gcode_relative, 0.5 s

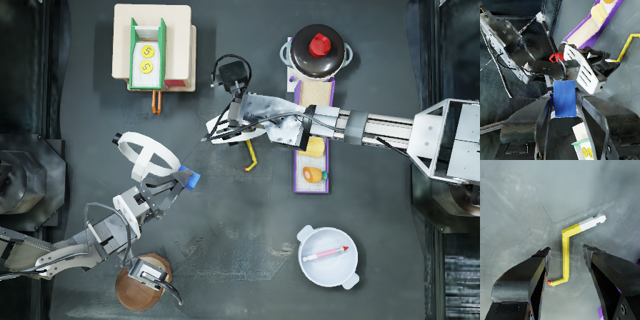R 110 -15 34, 0 2 -100, 31 -95 -1, 33. L 6 85 246, 49 -78 -38, -26 28 -92, 22. Camera -3 1 854, 6 -1 -100, 0 -100 1

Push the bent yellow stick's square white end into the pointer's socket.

T1 G91 G1 X0.3 Y0.6 Z-3.5 A0.0 B0.0 C0.0 S33.8
T2 G91 G1 X0.0 Y0.0 Z0.0 A0.0 B0.0 C0.0 S0.0
